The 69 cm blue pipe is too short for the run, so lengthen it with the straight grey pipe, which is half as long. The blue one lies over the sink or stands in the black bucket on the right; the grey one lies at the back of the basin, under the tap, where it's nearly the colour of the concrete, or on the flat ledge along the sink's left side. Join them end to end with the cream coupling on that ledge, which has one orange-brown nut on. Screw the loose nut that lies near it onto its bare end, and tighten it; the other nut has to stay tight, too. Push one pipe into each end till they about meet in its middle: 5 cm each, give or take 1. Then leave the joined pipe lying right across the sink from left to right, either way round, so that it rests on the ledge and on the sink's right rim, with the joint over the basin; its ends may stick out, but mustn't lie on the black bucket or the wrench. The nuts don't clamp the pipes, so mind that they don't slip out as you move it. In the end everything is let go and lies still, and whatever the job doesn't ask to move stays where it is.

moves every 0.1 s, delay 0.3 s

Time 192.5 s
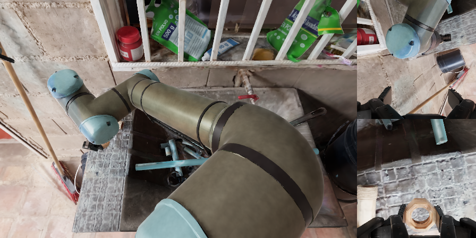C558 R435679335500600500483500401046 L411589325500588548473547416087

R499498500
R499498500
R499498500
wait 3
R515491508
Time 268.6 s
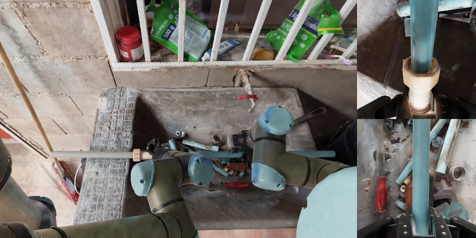C558 R563693330500599513498486599026 L473690328446573542502551414034

hold
hold
hold
hold
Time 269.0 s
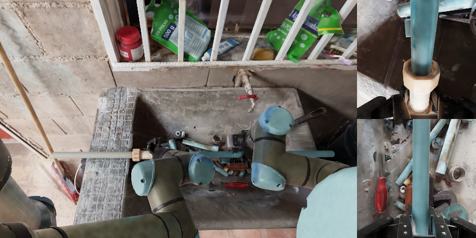C558 R562693330499599514498486599026 L473690328446573542502551414042

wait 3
R500499500500500500537 L500500500500500500528
R500500500500500500537 L500500500500500500528
R500500500500500500537 L500500500500500500527
R500500500500500500526 L500500500500500500513
R500500499500500500513
hold
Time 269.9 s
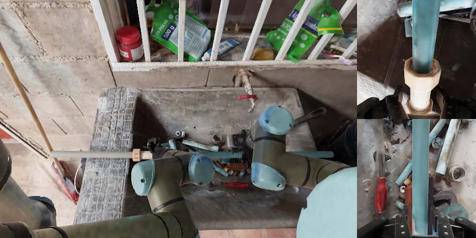C558 R562693330499599514498486599043 L473690328446573542502551414063

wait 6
R500494499 L503497497
R500489499 L506493495
R500485498 L509489493
R501485499 L509489494
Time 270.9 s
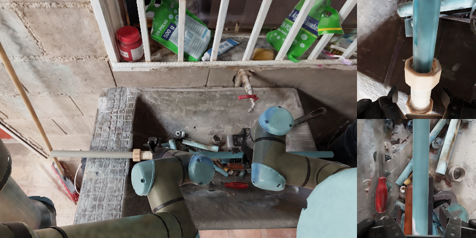C558 R562693330499599514498486599063 L473690328446573542502551414070

R501485499 L508488494
R500485500 L507488495
R500485499 L506487496
R500485499 L505488496
